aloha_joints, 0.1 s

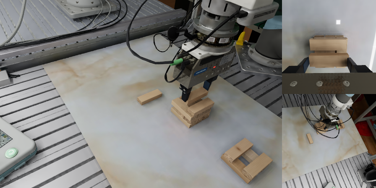R joints -8 -91 110 -109 -90 -97, 466 49 81, 0 0 -100, 100 0 0, 74. Camera 836 300 443, -46 -59 -67, -82 57 6
[-0.136, -1.581, 1.924, -1.906, -1.568, -1.698, 0.67]

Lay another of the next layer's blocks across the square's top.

[-0.078, -1.604, 1.863, -1.822, -1.566, -1.390, 0.62]
